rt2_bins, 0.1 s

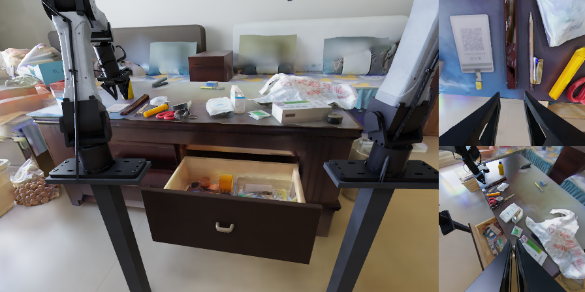R 316 -152 890, 45 60 -67, 81 -59 1, 9. L 433 453 593, 21 0 -98, -3 -100 0, 39. Camera -408 1 801, 89 7 -45, 6 -100 -3

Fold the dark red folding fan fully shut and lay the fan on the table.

0 128 128 128 128 128 128 231 123 128 142 128 124 128 152
